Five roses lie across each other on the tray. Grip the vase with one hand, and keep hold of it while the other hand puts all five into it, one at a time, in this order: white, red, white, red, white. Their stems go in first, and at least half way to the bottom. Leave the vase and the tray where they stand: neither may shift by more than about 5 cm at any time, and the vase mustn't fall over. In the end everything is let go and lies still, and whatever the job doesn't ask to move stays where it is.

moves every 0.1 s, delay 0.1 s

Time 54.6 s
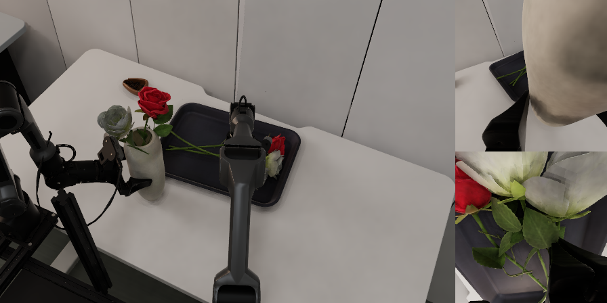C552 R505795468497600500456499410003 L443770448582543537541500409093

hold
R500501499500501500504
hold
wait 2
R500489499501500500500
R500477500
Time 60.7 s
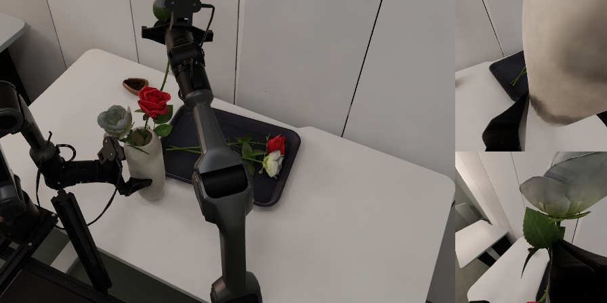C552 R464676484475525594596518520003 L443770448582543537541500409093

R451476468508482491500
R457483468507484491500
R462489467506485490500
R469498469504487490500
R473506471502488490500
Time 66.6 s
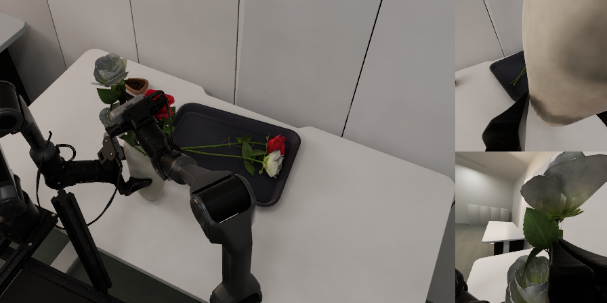C552 R435706457442487580581485556004 L442770449582543538542500409093

R507577504481503488500
R507577503480503488500
R507577503480502488500
R507577503480502488500
R507578503480502488500
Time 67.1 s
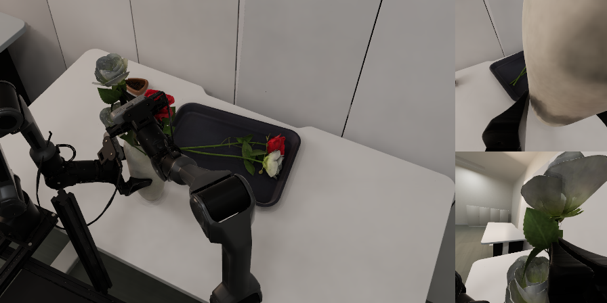C552 R435706457442486580582485556004 L442770449582543538542500409093

R507578503480502488500
R507578503480502488500
R507578503480502488500
R507578503480502488500
R507578503480503488500
R507577503480502488500
R500500500500500500500
hold
R500513502497500498500
R501516503496501498500
R501516503496501498500
R502510503495501498500
R502504503494502497500
R507502502493503499500
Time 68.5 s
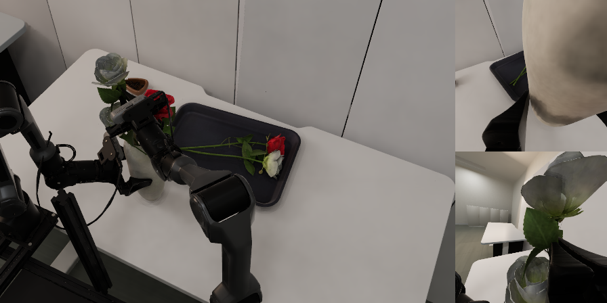C552 R435706457442486580581484556004 L443770449582543538542500409093

R512499501493504501500
R516501499495505504500
R519503498496506506500
R518509498497506506500
R516512499498506505500
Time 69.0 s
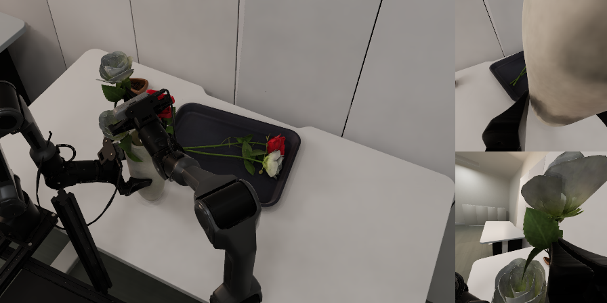C552 R439705456446490583584488553004 L443770448582543538542500409093

R511517500499504504500
R508521501499503502500
R505527502
R504534503497502499500
R502538504496501498500
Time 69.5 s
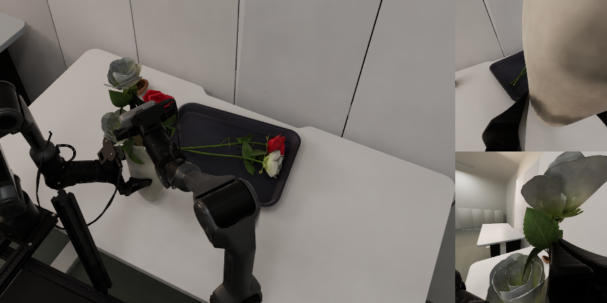C552 R441710455449487585586491550004 L443770448582543538542500409093

R502539505495501498500
R500539507494501497500
R499537507494502496500
R498534507494501495500
R498532506495501494500
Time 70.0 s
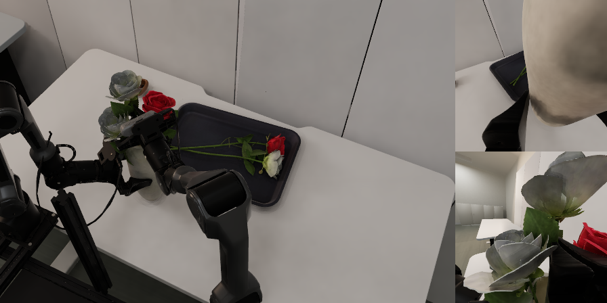C552 R440720457448492585586490551004 L443770448582543538542500409093

R498527505495501495500
R498523505495501496500
R499517503496501497500
R500513503497501498500
R501511503497501499500
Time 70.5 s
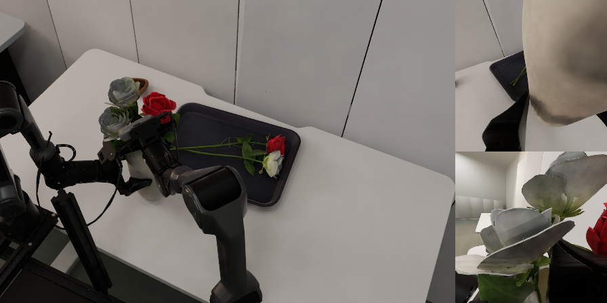C552 R439726457448497585585487551004 L443770448582543538542500409093

R502510503
R502510503497501500500
R502510503497501500500
R502510503497501500500
R502510503497502500500
R502510503497502500500
R502510503497501500500
R502510503
R502510503
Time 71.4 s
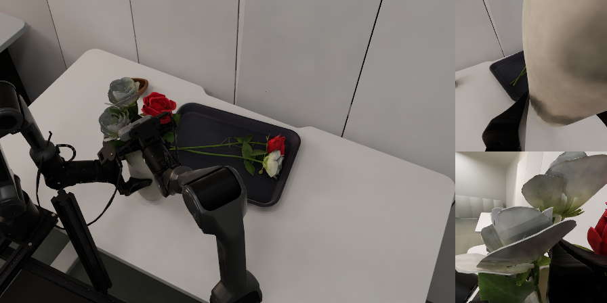C552 R439726457448498585585486551004 L443770448582543538542500409093

R502510503
R503510502497501500517
R503509501498501500517
R505506501499501500511
R506505501
R510505495
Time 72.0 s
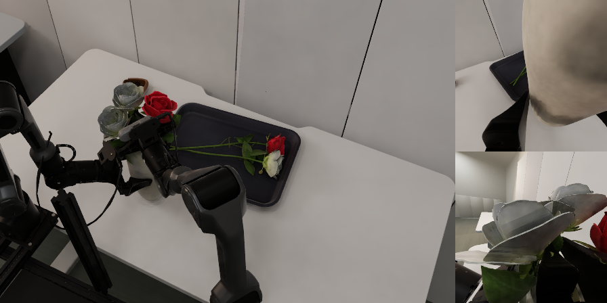C552 R439727457448499585585487552020 L443770448582543538542500409093

R514506488
R523505473497501499500
R529500461497501499500
R536503454488502499505
R540511453478503498505
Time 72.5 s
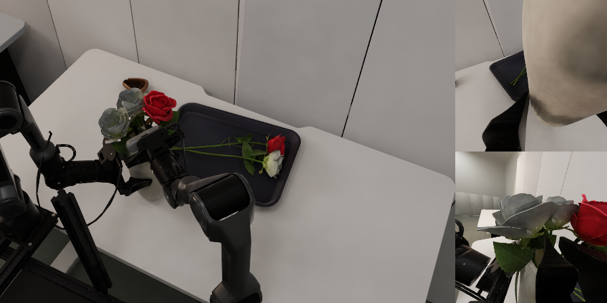C552 R446728449448503586585487551021 L443770448582543538542500409093

R539530469468507504514
R535545485463510509512
R533551497461515514516
R532549501461518516511
R531541508464521516514
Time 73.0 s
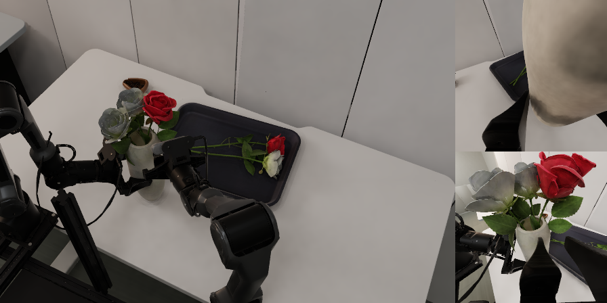C552 R461742440458539582591521536045 L443770448582543538542500409093

R530536514465523516510
R530532521467526515512
R530530524470531514508
R522521517480523508500
R513513507489513504500
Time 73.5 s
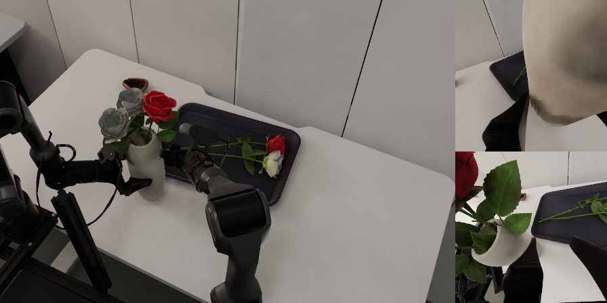C552 R472754448475564573588546490061 L443770448582543538542500409093

R505507500496505501500
R503504499
R502504500
R502504500
R502504500
R502504500
R502503500
R502503500
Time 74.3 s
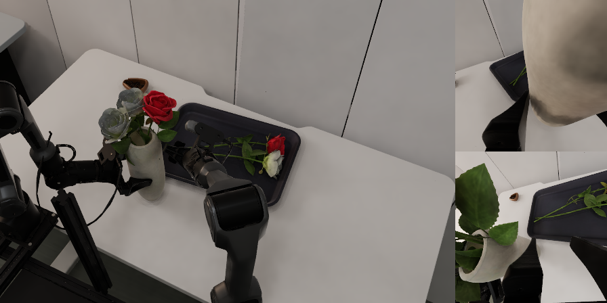C552 R473755448477566571588546486061 L443770448582543538542500409093

R502502499
R502502499
R502503499
R502503499
R501502499
R501502499
R501503499
R501502499
R501502499
R502502501498502500500
R505502506497504501500
R508502514496508502500
R513503522494512502500
R517504529492516503500
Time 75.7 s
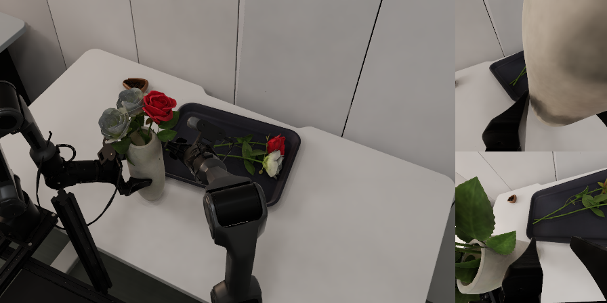C552 R475754453481568571586547479061 L443770448582543538542500409093

R522505533490519504500
R526506536489521504500
R528508537488523506500
R529510536487526507500
R531512535486527508500
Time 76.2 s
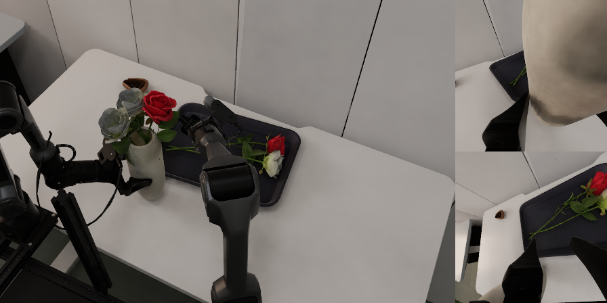C552 R485756469496576565572548449061 L443770448582543538542500409093

R531513532485528509500
R531515528485528510500
R530517523485528511500
R528518518485527511500
R526518514486525511500
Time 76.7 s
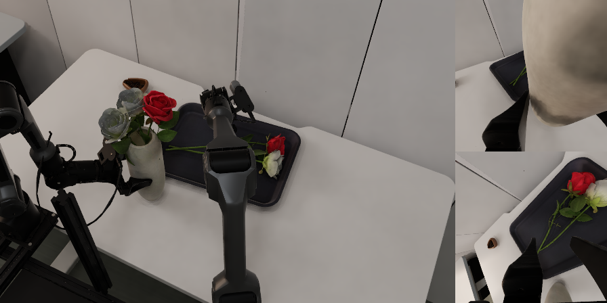C552 R497761483508587549540543419061 L443770448582543538542500409093

R524518510487523510500
R521517506488521510500
R518516503488519509500
R515515500489517508500
R511513498491514507500
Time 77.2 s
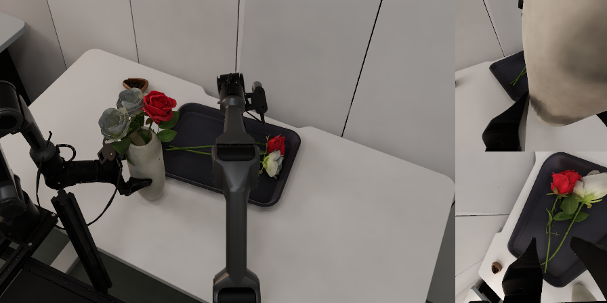C552 R506767487508594533509532406061 L443770448582543538542500409093

R508510497493510506500
R505507496495507504500
R502504496497504502500
R500502497498502501500
R500501497
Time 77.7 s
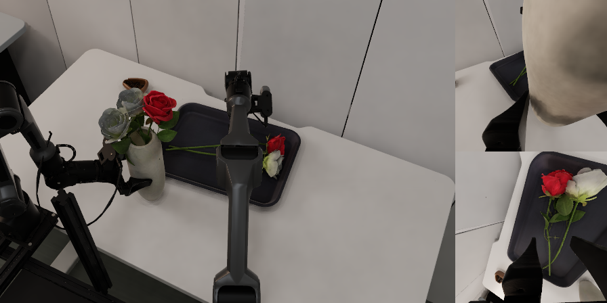C552 R508770487507596528499528404061 L443770448582543538542500409093

R500501497
R500502497
R500502497
R500502497
R500502497
R500502497
R500501497
R499501498
R500501498
R500501498
R500501498
R500501498
R500501498
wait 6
R508507501499500501494
R516515503498500501494
R531531505497499502488
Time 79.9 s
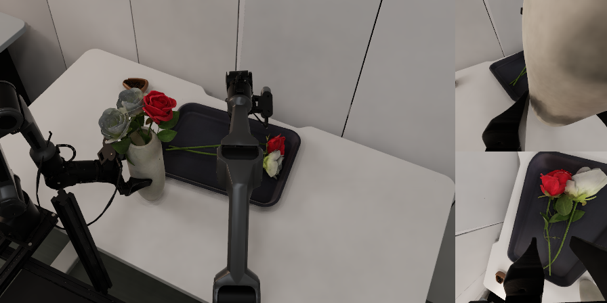C552 R509771487506596527498527404058 L443770448582543538542500409093

R543542506496499502488
R539549507496498502488
R530551507497498502488
R515542506498498501488
R503533507499498501491
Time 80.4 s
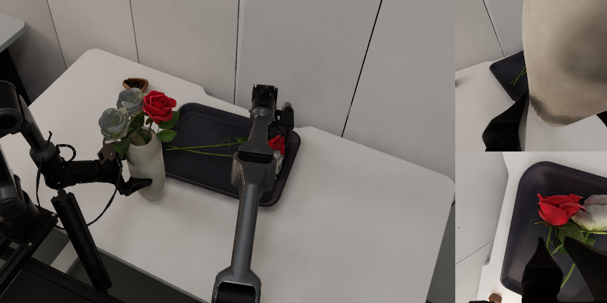C552 R525792488503598520496520402034 L443770448582543538542500409093

R499520507500498500495
R498512506
R499505503501498500488
R499501503501498500494
R499499503501499500488
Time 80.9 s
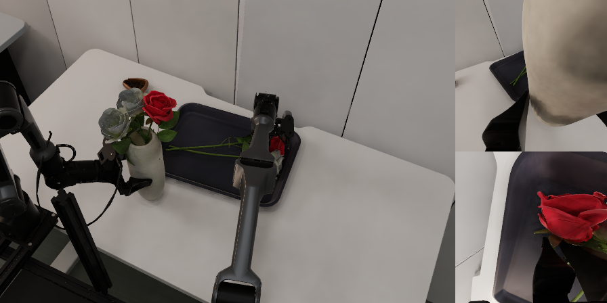C552 R524798490502598520497520402021 L443770448582543538542500409093

R499499502501499499489
R499499502501499499490
R499499501501499499493
R499498501501499499495
R499498501
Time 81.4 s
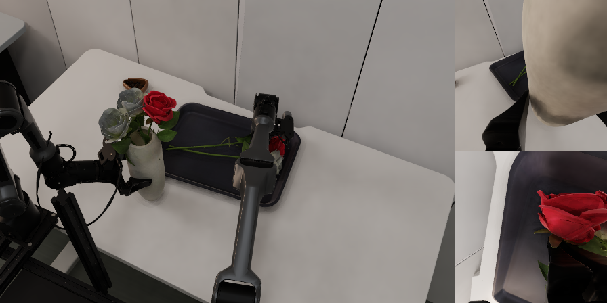C552 R524798489502598519497519402004 L443770448582543538542500409093

R499498502
R499498502
R500498502
R499498502501499499504
R499498502
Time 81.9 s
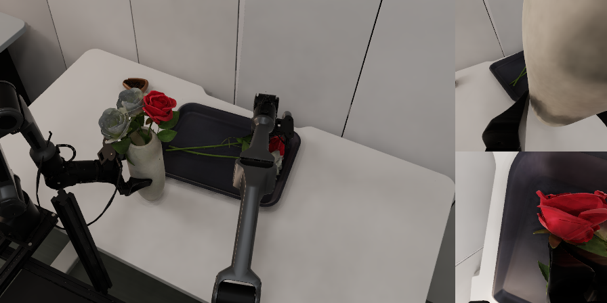C552 R524798489502598519497520402003 L443770448582543537542500409093

R499498502
R499498502
R499487502
R499476501502499499500
R499451504507496497500
R498427507512494495500
R496414517519488490500
R494411527524483486500
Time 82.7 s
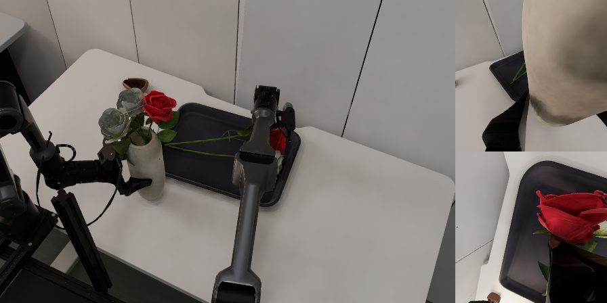C552 R524781490504596527501527404003 L443770448582543538542500409093

R491413532527479482500
R489415531527477481500
R486414528527477480500
R484413526527476479500
R480411522527477478500
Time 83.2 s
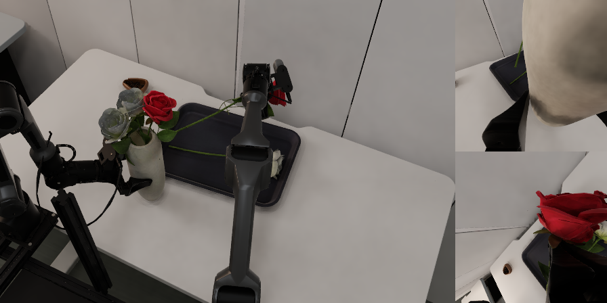C552 R520752501511581557532552421003 L443770448582543537542500409093

R476411519527477478500
R473413513526478478500
R472414510525478477500
R477431506521483481500
R482446503516488485500
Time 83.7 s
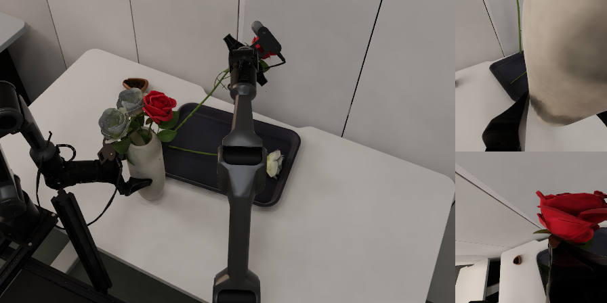C552 R511721507508556583567559454003 L443770448582543537542500409093

R489467501510493492500
R494481501506496495500
R497487501504498497500
R497488501504499498500
R497488501504499499500
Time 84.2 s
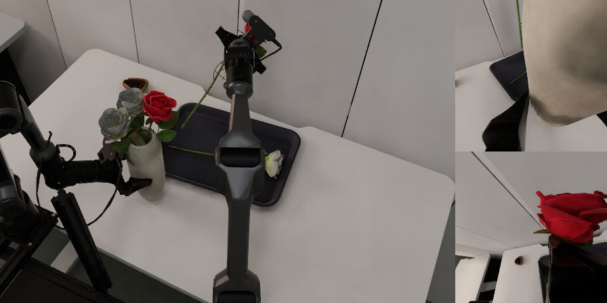C552 R508713508506548587575556464003 L443770448582543537542500409093

R497488501504499499500
R497488501504499499500
R497488501504499499500
R497488501504499499500
R497488501504499499500
R497489500504499499500
R498491500503499499500
R499494500
R500498500
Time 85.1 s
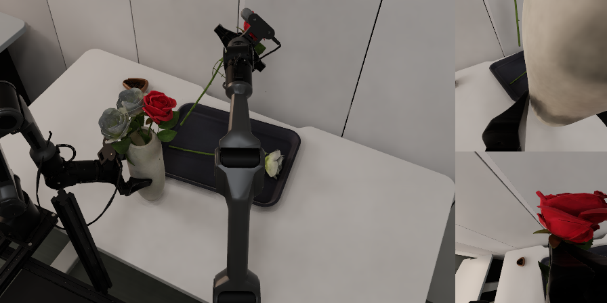C552 R508710508505545589575557467003 L443770448582543537542500409093

hold
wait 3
R495488498502498498500
R489478496504497497500
R477456490508493495500
R468436485512491493500
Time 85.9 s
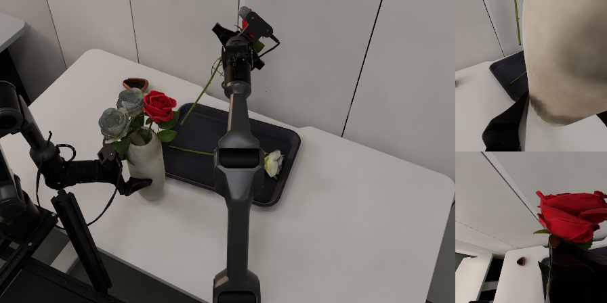C552 R505707507504543590577556470003 L443770448582543537542500409093

R463424479515489492500
R461421475516489492500
R462426473516489492500
R462431473515489492500
R463435471515489492500
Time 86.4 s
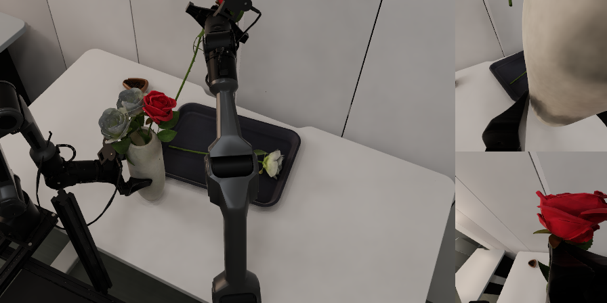C552 R489675498493522597587549496003 L443770448582543537542500409093

R463437469515489493500
R464442466514490493500
R465445465513490493500
R466449463513490493500
R468453462512490493500
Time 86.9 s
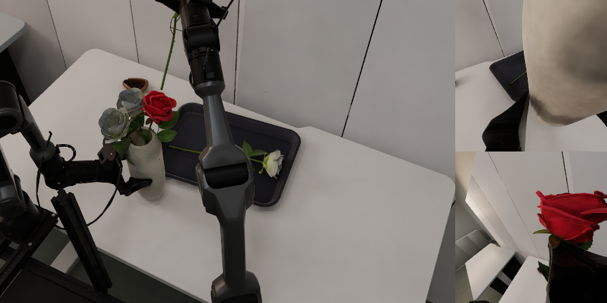C552 R475653487481505598591538516003 L443770448582543537542500409093

R468459460510490493500
R467463460509490493500
R468470458507490493500
R468476458505489492500
R468484458503489492500
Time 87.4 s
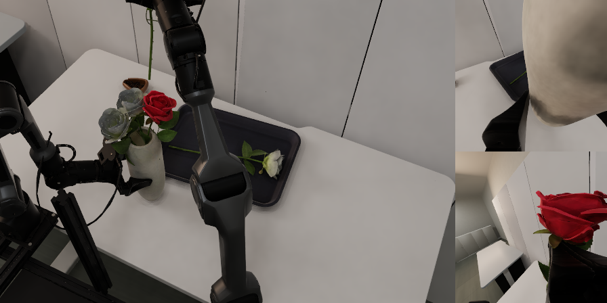C552 R461636470467493594591524534003 L443770448582543537542500409093

R468491458502488492500
R468499459500488491500
R469506461499488491500
R476521472498491493500
R484534484498494496500
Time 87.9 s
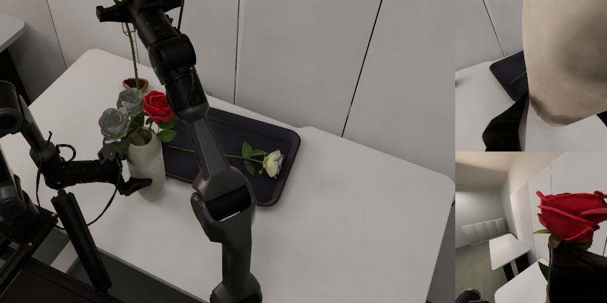C552 R449632452451493587586512549003 L443770448582543537542500409093

R492542495
R497544500501499502500
R499543501502500503500
R501541502503501504500
R501539503503501505500
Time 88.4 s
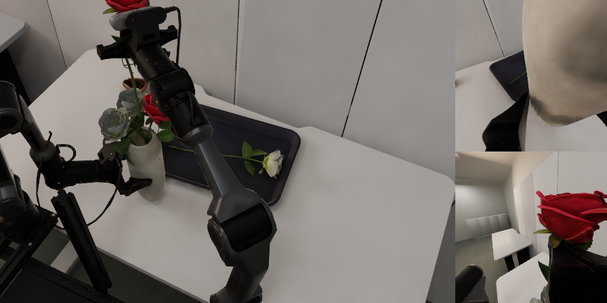C552 R446650449448495585585510552003 L443770448582543537542500409093

R502538504503501505500
R502538504502501504500
R502538504501501503500
R502539506500501503500
R501540507500501503500
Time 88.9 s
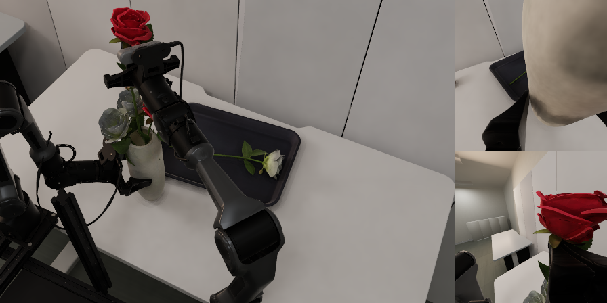C552 R446669450449491585585512552003 L443770448582543537542500409093

R500543507499501503500
R499545508498501503500
R499548509498501502500
R498552511497501501500
R499552511497501501500
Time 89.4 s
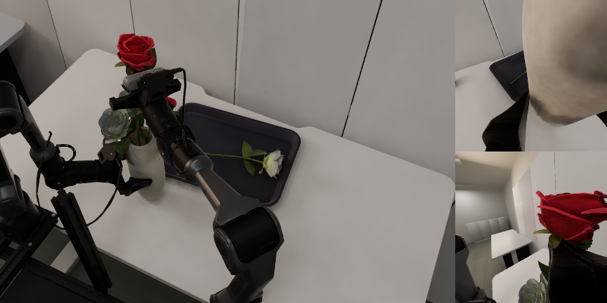C552 R445683450449489585584513552003 L443770448582543537542500409093

R499549511497501500500
R500542510497502500500
R500536509
R501527508
R502521507
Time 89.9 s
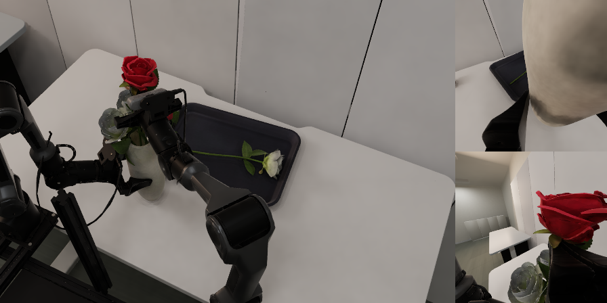C552 R445700452450491586585514551003 L443770448582543537542500409093

R502514506
R502511505
R502510505
R502510505
R501510505
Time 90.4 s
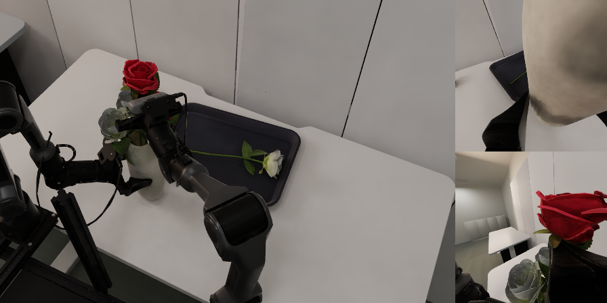C552 R445701452450490586585514551003 L443770448582543537542500409093

R501509505
R501510505
R501510505
R501509505
R501509505
R501510505
R501510505
R501509505
R501511505497501499540
R501513504497501499540
R501512503497501500540
R500512503497501500532
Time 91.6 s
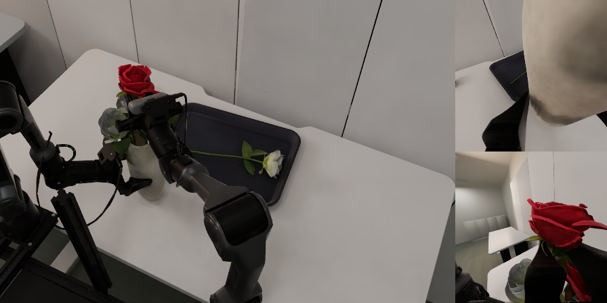C552 R445701452450490586585513551041 L443770448582543537542500409093

R504510496497501500519
R509509490497501500507
R518507474496501499500
R525503460495501498500
R537507464484504499500
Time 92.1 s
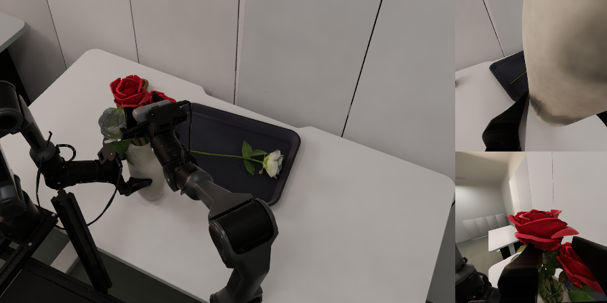C552 R450703445451493587586513550066 L443770448582543537542500409093

R545513473473507501500
R550524501465514508500
R554532522461520515500
R553533534462524519506
R551534536463525522506
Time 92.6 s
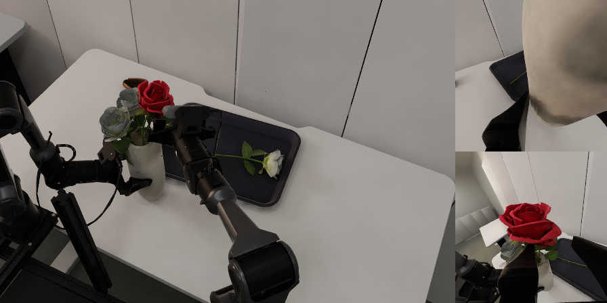C552 R470708444467523591590538523068 L443770448582543537542500409093

R548537535464527523505
R545539533465528523500
R544541532466530522500
R543542531467530521500
R539544530468532521500
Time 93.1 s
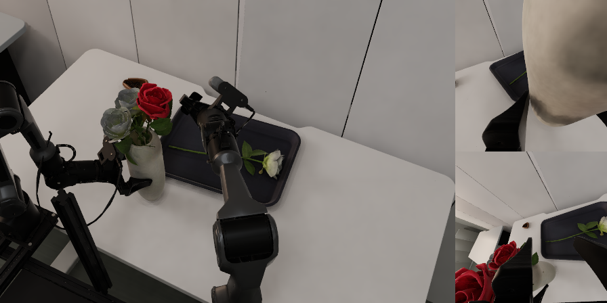C552 R487719456486553584574562474073 L443770448582543537542500409093

R536547529469533521500
R532552527469534520500
R529556526469534519500
R524562524469535517500
R520567522469536516500
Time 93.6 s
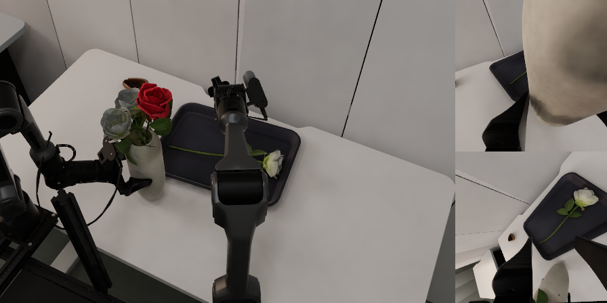C552 R499737469500580560533557425073 L443770448582543537542500409093

R514573517470536513500
R509577513470536512500
R505564506476529508500
R504550500481522505500
R504529496488513502500
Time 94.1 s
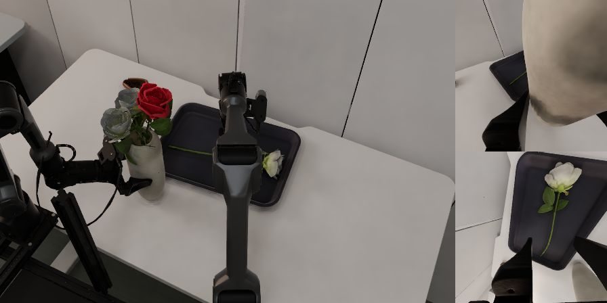C552 R502765478504597525485526405073 L443770448582543537542500409093

R504514496493507501500
R504507496495504500500
R504506496496503500500
R504508495496503500500
R504509494496502500500
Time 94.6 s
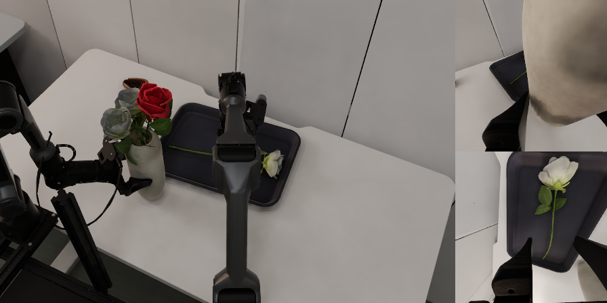C552 R502766478505597523481524405073 L443770448582543537542500409093

R504509494496502500500
R504509494495502500500
R504509493495503500500
R504509493495503500500
R504508495496503500500
R504509494496502500500
R504509494496502500500
R511517493494502500494
R519525491491502501494
R534543487487502502488
R545557484485501504488
R539562485485501505488
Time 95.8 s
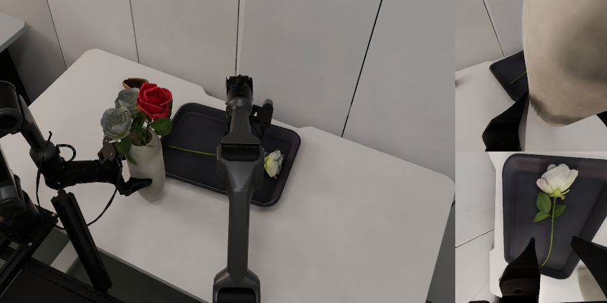C552 R511775477504599516480517403058 L443770448582543537542500409093

R529563487486501505488
R515552491489501504488
R504543492491500503488
R500530493493500502488
R499521495494501502489
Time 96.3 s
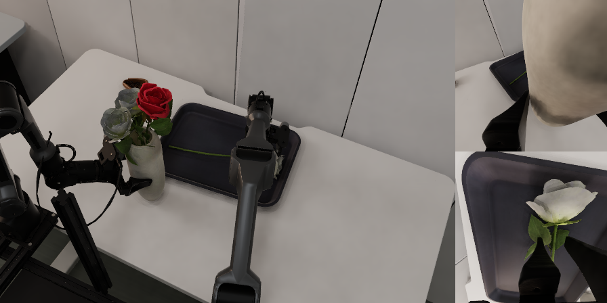C552 R519793474501600505480505402039 L443770448582543537542500409093

R500514496496501502488
R500510495496501502488
R500508493496501501488
R500507493496502501488
R500507493496502501489
